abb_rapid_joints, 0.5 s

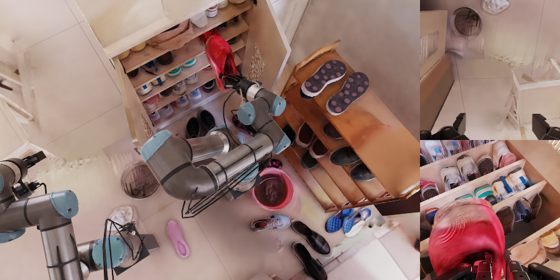R joints 3 -126 146 -88 -24 -83, 386 -451 805, 90 21 -37, -1 87 49, 17. L joints 71 -125 111 -103 -82 -15, 379 356 986, 47 -1 -88, 2 100 0, 87. Camera -148 -45 1979, 25 -16 -95, -53 -85 0
T_ROB_R: MoveAbsJ [3.5,-126.2,146.3,-87.7,-24.0,-82.8], vmax, fine, tool0;
T_ROB_R: g_MoveTo 17.0;
T_ROB_L: MoveAbsJ [71.2,-125.3,111.4,-102.8,-81.9,-15.3], vmax, fine, tool0;
T_ROB_L: g_MoveTo 86.9;

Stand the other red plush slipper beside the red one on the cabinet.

T_ROB_R: MoveAbsJ [10.6,-123.1,156.2,-97.6,-20.6,-78.3], vmax, fine, tool0;
T_ROB_R: g_MoveTo 0.0;
T_ROB_L: g_MoveTo 87.0;
